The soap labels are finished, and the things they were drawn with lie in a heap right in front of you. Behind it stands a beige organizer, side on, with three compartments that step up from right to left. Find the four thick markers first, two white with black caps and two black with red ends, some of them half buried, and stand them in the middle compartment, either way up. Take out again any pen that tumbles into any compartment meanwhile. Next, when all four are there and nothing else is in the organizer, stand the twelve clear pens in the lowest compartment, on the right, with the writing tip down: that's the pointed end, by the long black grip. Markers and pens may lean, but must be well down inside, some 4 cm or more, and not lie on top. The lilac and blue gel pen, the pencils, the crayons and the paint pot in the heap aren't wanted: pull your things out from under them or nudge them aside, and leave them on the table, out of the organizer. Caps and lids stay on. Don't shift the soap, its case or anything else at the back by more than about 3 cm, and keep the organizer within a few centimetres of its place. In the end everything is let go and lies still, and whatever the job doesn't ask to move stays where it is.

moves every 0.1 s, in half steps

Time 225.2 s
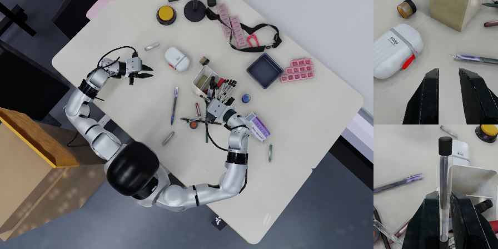C584 R514781304439549562560478577008e531760230 L464799332586551500501500400016e400777293

R537476535510534534492
R537478529511534532492
R537480526511534532492
R536480522511534532492
R538482518511534532492
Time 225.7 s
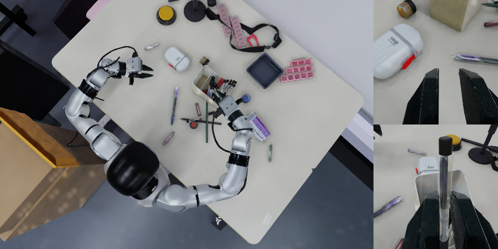C584 R522779310447531579581491558008e531765229 L464799332586551500501500400016e400777293

R536486515511534532492
R536488509511534532492
R531486506513532531492
R524498504510526525492
R517510504510520518492
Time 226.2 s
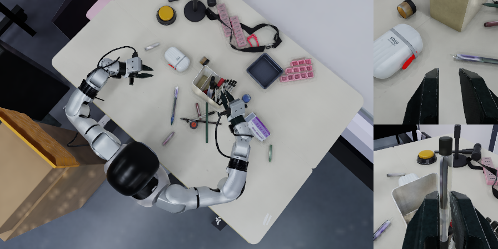C584 R529782311463517591593508536008e531770225 L464799332586551500501500400016e400777293

R507520502508510509492
R498524501507504505492
R496532501e492534499
R497544500
R500548497503502495492
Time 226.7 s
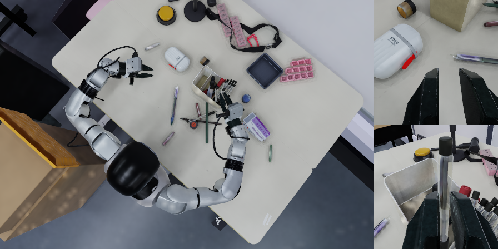C584 R528791311466514593594512533008e529777225 L464799332586551500501500400016e400777293

R502538499505500493492
R499534498503500495492
R500522500
R499520498
R496520498
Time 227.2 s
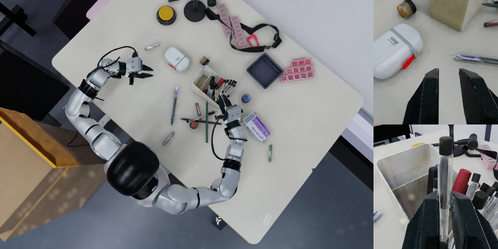C584 R528797311466513593594511532008e528781225 L464799332586551500501500400016e400777293

R496522498
R496520498
R494518499
R494520499
R494520499
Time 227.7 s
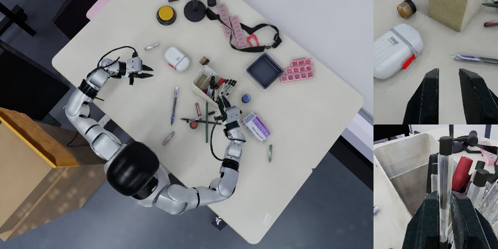C584 R528801310467512593594510532008e527783225 L464799332586551500501500400016e400777293

R494516499
R496510498
R496506498
R494506499
R494506499
R496506498
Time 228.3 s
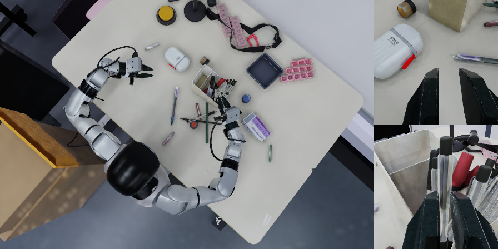C584 R528802310466512593594510533008e526784225 L464799332586551500501500400016e400777293

R497506500
R497506500
R497506500
R497504500
R497504500
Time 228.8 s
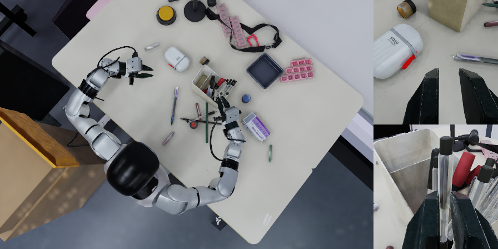C584 R527803310466513593594509533008e526784225 L464799332586551500501500400016e400777293

hold
R501492502
R503490503
R503490503
R501492502
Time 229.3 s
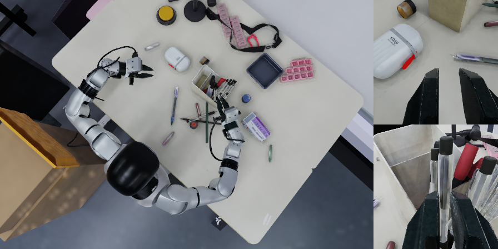C584 R527804310466514593594510533008e526784225 L464799332586551500501500400016e400777293

R501492502
R501494502
R501496502
hold
hold
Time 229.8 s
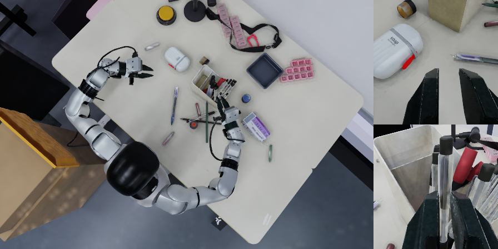C584 R527803310466513593594509533008e526784225 L464799332586551500501500400016e400777293

hold
hold
R502500499500500500514
R500500500500500500508
R500500500500500500505
hold
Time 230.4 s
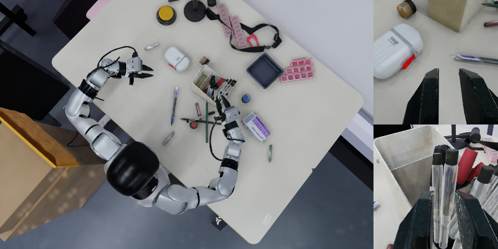C584 R527803310466513593594509533017e526784225 L464799332586551500501500400016e400777293

hold
hold
R511488475
R519476451
R511474444499494498505
R500478453496488495505
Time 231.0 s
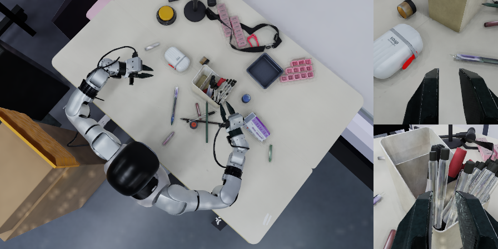C584 R530799303466515593594507534019e528781219 L464799332586551500501500400016e400777293

R487488472493480485500
R480500483488474476500
R475510489486468470500
R477520488482468468500
R481524487482472468500
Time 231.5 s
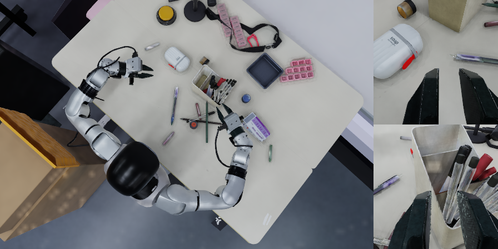C584 R526797300451528582585493553020e530775220 L464799332586551500501500400016e400777293

R480524485482472466500
R482526484482472466500
R480526485482470466500
R479528487483470467500
R480528488483472467500
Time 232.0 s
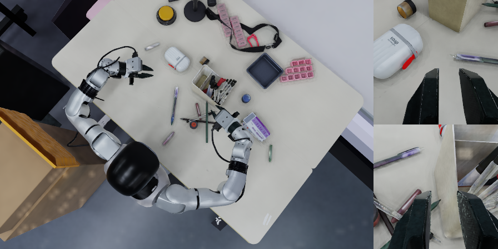C584 R520800298442549566566481572020e531771224 L464799332586551500501500400016e400777293

R481528487483472467500
R480526485483470467500
R477528485483470467500
R479528487483470467500
R479530487483470467500
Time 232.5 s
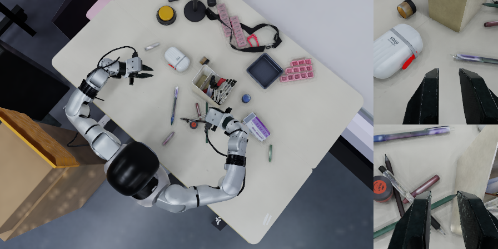C584 R515804296443568546542476587020e531768229 L464799332586551500501500400016e400777293

R481530487483470467500
R484530487485470466500
R487528487485470466500
R487528487483470464500
R488528489485472466500
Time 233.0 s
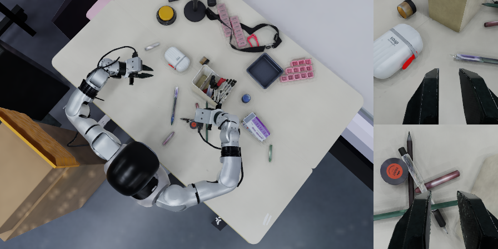C584 R511808294453584526514478597020e529765235 L464799332586551500501500400016e400777293

R491530489485472466500
R494530489485472466500
R497528490483472464500
R501526492485472466500
R505520493491482476500
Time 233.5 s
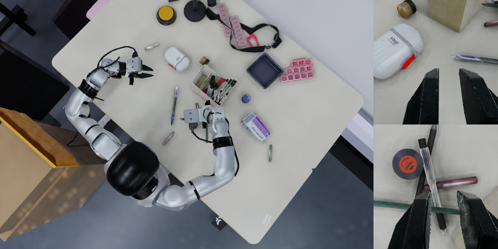C584 R507813293469595509487487598020e526763242 L464799332586551500501500400016e400777293

R508518494492484478500
R509518495491484476500
R506516498491482476500
R509518498490482475500
R512520495490480472500
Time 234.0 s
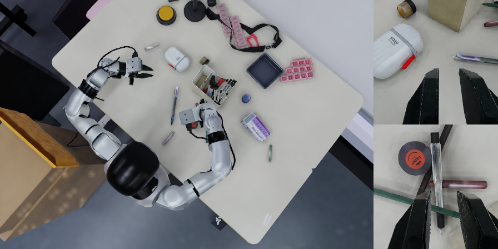C584 R507816292481598500473495596020e524762246 L464799332586551500501500400016e400777293

R513518497492484475500
R513512497494492484500
R510506500498498491500
R508502501
R508502501
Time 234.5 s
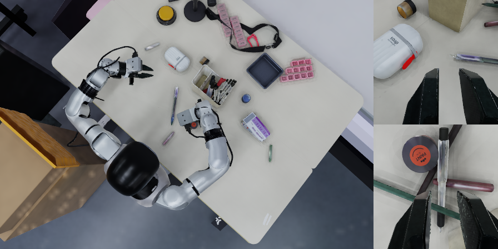C584 R507818292491599496465501594020e522762248 L464799332586551500501500400016e400777293

R508502501
R508502501
R506500501
R506500501
hold
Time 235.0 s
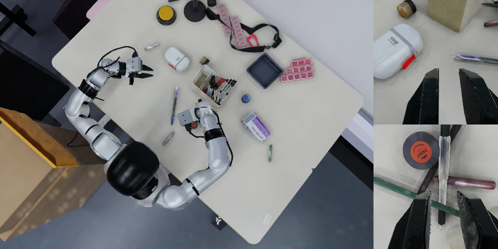C584 R508818292492600496466501594020e522763248 L464799332586551500501500400016e400777293

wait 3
R502522499
R503544500498498501500
R502554499
R501550502
R501538502
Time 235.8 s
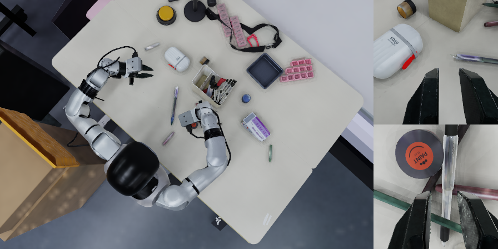C584 R509826291492600495465502594020e520767249 L464799332586551500501500400016e400777293

R500532500
R499520498
R497510497
R497504497
R496504498
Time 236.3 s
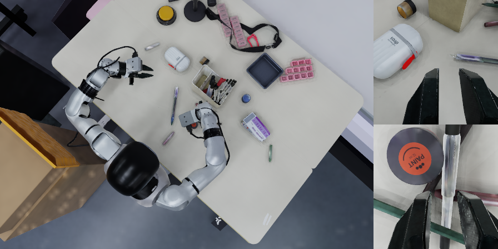C584 R509829292493600495465502594020e520768250 L464799332586551500501500400016e400777293

R499504498500500500479
R497504497500500500479
R496504498498500501491
R497502497498500501492
R499502498498500501492
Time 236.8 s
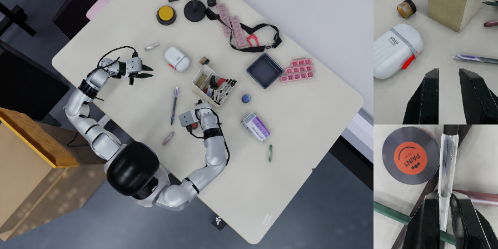C584 R509829292493600495465502594008e520768250 L464799332586551500501500400016e400777293

R496502498
R491484495494500515492
R481466493489500527492
R468454490488500539492
R465450492489502540492
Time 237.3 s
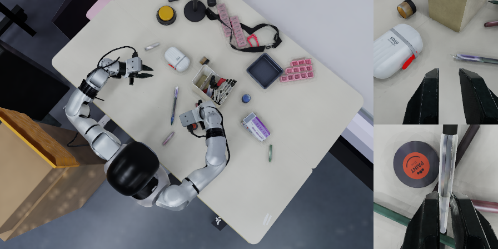C584 R506825290478597488465503593008e519768250 L464799332586551500501500400016e400777293

R461450493489500543492
R462450495488502541492
R461450493489502543492e492492509
R462450492489502543492e494490508
R463442489491502530492
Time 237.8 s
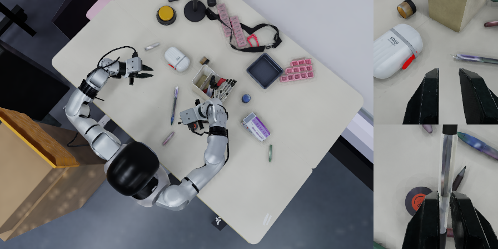C584 R498816287451585480465502594008e518768251 L464799332586551500501500400016e400777293

R464434491494502521492
R474450493498500510492
R480474498498498507492
R491486502
R495488504
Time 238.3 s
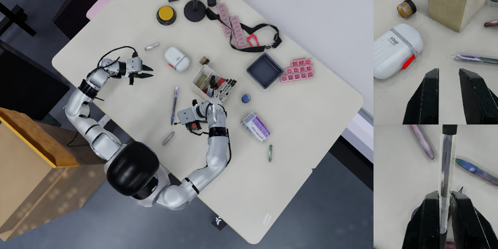C584 R494810286446581477465503593008e520764250 L464799332586551500501500400016e400777293

R497488505
R498488507
R498492504
R498494501
hold
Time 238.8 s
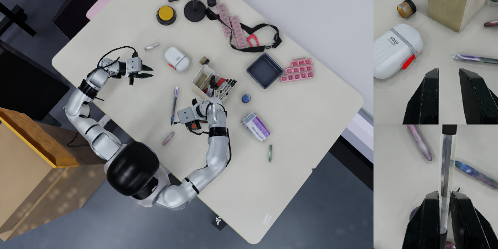C584 R494809286446581478465502594008e520764250 L464799332586551500501500400016e400777293

hold
hold
hold
R504478507504514507492
R508456516507528515492
R512444524508536522492
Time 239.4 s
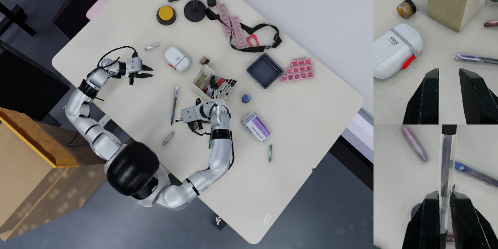C584 R496804288440579486475499597008e522762248 L464799332586551500501500400016e400777293

R512442527509538524492
R516444531509538524492
R521446535509538524492
R525452536509538524492
R532454538509540524492e507486489
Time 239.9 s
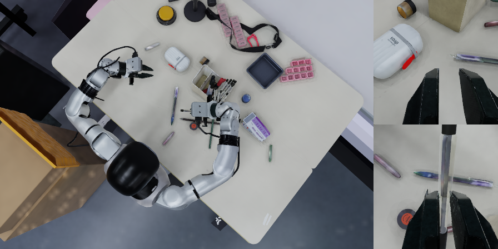C584 R500792294427567510504490599008e525760244 L464799332586551500501500400016e400777293

R535458539509542524492e505488491
R538464539508542525492
R541472536506540523492
R543474537506540523492
R545474535509542524492
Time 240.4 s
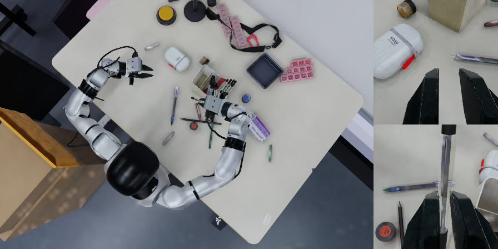C584 R508785303423553536535487593008e526759242 L464799332586551500501500400016e400777293

R544476534509542524492
R543480530509542524492
R540484529509540524492
R539486525509540524492
R535488523509538524492
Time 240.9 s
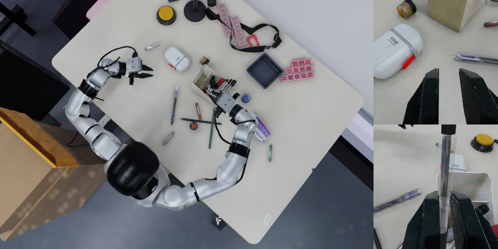C584 R517781309432537563565490576008e529761237 L464799332586551500501500400016e400777293

R534490519509538524492
R532494517509538524492
R530494514509538524492
R527496511509538524492
R526498507509538524492
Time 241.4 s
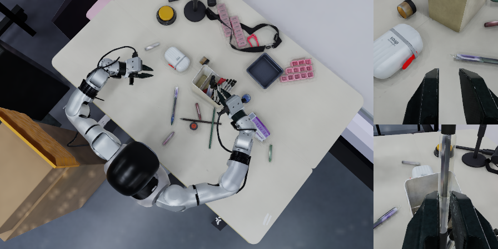C584 R525781312449523583585499552008e531764231 L464799332586551500501500400016e400777293

R522500505509538524492
R520510502508532519492
R511518501509524514492
R506526501508514506492
R502530499505506503492
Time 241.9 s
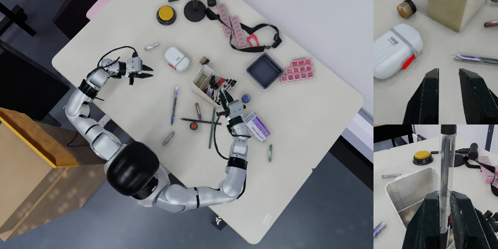C584 R528785312464515592593508535008e531769226 L464799332586551500501500400016e400777293

R499538498
R499550496
R502560493
R499556493
R498548494
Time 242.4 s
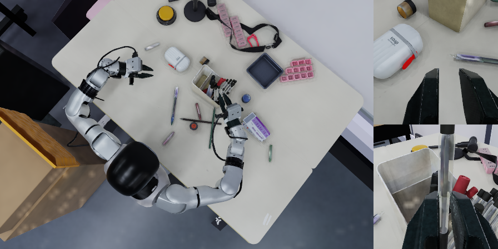C584 R528796312466512593594509533008e530775227 L464799332586551500501500400016e400777293

R499530496
R496528495
R496528495
R496530495
R496528495
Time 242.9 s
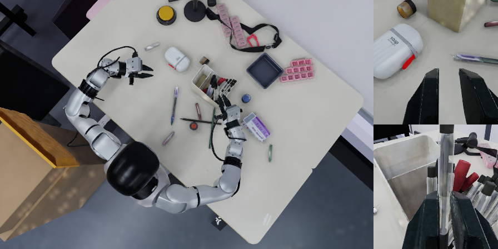C584 R528800311466512593594508533008e529778227 L464799332586551500501500400016e400777293

R495526494
R495526494
R495526494
R496524495
R495518497
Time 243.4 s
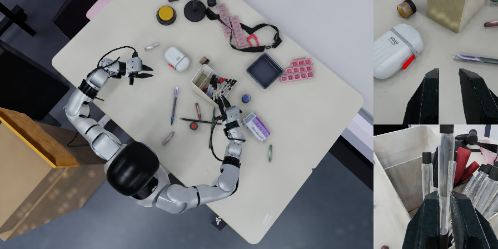C584 R528803311467512593594508533008e528780228 L464799332586551500501500400016e400777293

R495512497
R493512495
R493512495
R493510495
R495508497
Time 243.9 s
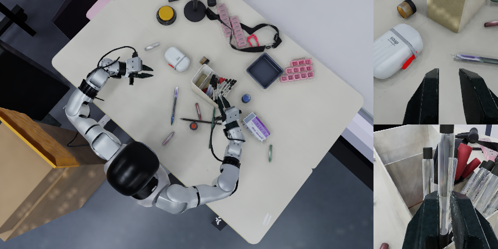C584 R528804311466513593594507533008e528780228 L464799332586551500501500400016e400777293

R496506498
R496504498
R497504500
R497504500
hold
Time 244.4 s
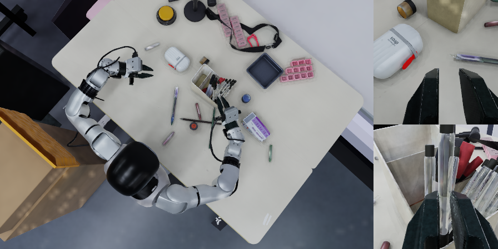C584 R527805310466513593594507534008e527780228 L464799332586551500501500400016e400777293

hold
R500502500500500500514
R500502500500500500508
R502500499500502500505
R506496501
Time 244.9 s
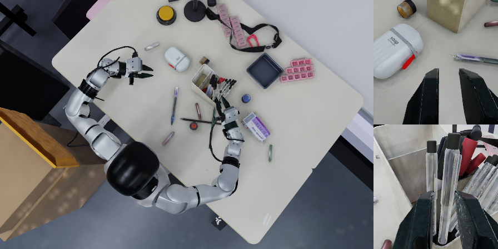C584 R527805310465514593594508534016e528780227 L464799332586551500501500400016e400777293

R503496500
R501496502
R511484478
R519474453
R515464436501498502528
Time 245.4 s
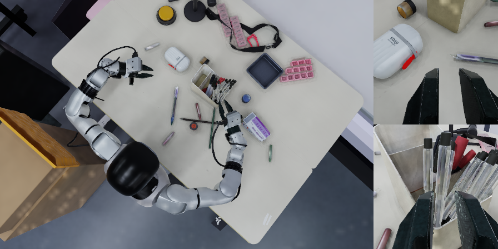C584 R530804305467515593594506533022e529778222 L464799332586551500501500400016e400777293

R505456434504498505528
R497464453504496505517
R502470452504498505500
R511470444505498503500
R521468431
